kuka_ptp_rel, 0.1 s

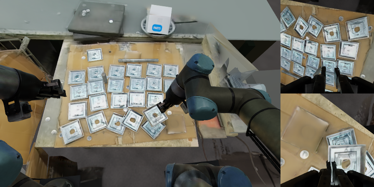R joints 82 -103 138 -118 -77 -33, 312 -156 83, -10 24 -96, -40 88 27, 4. L joints 59 -128 132 -117 -96 -39, 332 230 272, 28 -27 -92, -10 95 -31, 19. Camera 74 1 752, 44 -8 -89, -10 -99 4

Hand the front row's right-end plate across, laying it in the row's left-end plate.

R: PTP_REL {A1 3.93, A2 1.39, A3 -1.21, A4 -1.63, A5 1.15, A6 5.94}
R: GRIP(0.0)
L: PTP_REL {A1 -1.56, A2 1.05, A3 3.19, A4 -5.21, A5 -2.02, A6 -3.34}
L: GRIP(18.6)
